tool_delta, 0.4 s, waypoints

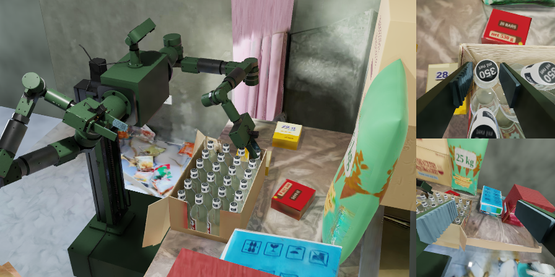R -282 821 1241, 88 37 -29, -20 -25 -95, 86. L 195 1143 1569, 50 85 -17, -32 0 -95, 38. Camera 1303, 0 56 83, 100 0 0

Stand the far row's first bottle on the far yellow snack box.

R501500500500500500500 L503500498500500500462
